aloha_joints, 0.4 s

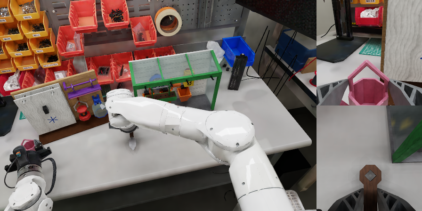R joints 4 -92 -7 -63 153 25 -71, 562 106 41, 45 2 -89, 8 -100 2, 14. L joints 119 -35 -105 -120 -65 9 43, 493 490 82, 88 42 -24, 43 -90 0, 45. Camera -8 10 774, 69 -3 -73, -8 -100 -3
[2.077, -0.604, -1.834, -2.093, -1.128, 0.166, 0.752, 0.54, 0.077, -1.602, -0.130, -1.094, 2.676, 0.442, -1.247, 0.17]

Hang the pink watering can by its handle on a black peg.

[1.992, -0.595, -1.691, -2.152, -1.055, 0.140, 0.819, 0.00, 0.166, -1.468, -0.233, -1.419, 2.627, 0.200, -1.275, 0.00]
